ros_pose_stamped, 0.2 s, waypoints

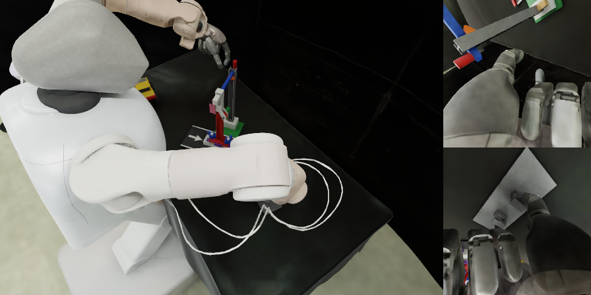R 407 -263 29, 26 -4 -97, -18 -98 0, 60, tips -54 -63 202, -51 -136 201, -22 -78 97, -3 -80 91, 16 -85 80. L 554 164 240, -9 -49 -87, 79 50 -36, 40, tips -46 73 197, -45 122 198, -25 78 97, -3 80 93, 15 86 83. Camera -18 -594 950, 36 49 -79, 80 -61 -1
right_pose: {position: {x: 0.4071, y: -0.2625, z: 0.0294}, orientation: {x: 0.987, y: -0.088, z: 0.131, w: 0.010}}
right_gripper: {position: 0.0602}
right_thumb: {thumb_x: -0.0535, thumb_y: -0.0626, thumb_z: 0.2016}
right_index: {index_x: -0.0512, index_y: -0.1358, index_z: 0.2010}
right_middle: {middle_x: -0.0218, middle_y: -0.0783, middle_z: 0.0973}
right_ring: {ring_x: -0.0026, ring_y: -0.0796, ring_z: 0.0907}
right_little: {little_x: 0.0157, little_y: -0.0855, little_z: 0.0802}
left_pose: {position: {x: 0.5544, y: 0.1636, z: 0.2397}, orientation: {x: 0.434, y: 0.863, z: -0.246, w: 0.074}}
left_gripper: {position: 0.0398}
left_thumb: {thumb_x: -0.0463, thumb_y: 0.0731, thumb_z: 0.1969}
left_index: {index_x: -0.0448, index_y: 0.1222, index_z: 0.1975}
left_middle: {middle_x: -0.0246, middle_y: 0.0784, middle_z: 0.0975}
left_ring: {ring_x: -0.0029, ring_y: 0.0801, ring_z: 0.0934}
left_little: {little_x: 0.0150, little_y: 0.0855, little_z: 0.0829}

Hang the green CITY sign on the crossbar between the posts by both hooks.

right_pose: {position: {x: 0.4073, y: -0.2624, z: 0.0314}, orientation: {x: 0.987, y: -0.088, z: 0.131, w: 0.010}}
right_gripper: {position: 0.0442}
left_pose: {position: {x: 0.5545, y: 0.1636, z: 0.2397}, orientation: {x: 0.435, y: 0.863, z: -0.246, w: 0.073}}
left_gripper: {position: 0.0416}
left_index: {index_x: -0.0446, index_y: 0.1216, index_z: 0.1974}
left_middle: {middle_x: -0.0247, middle_y: 0.0784, middle_z: 0.0974}
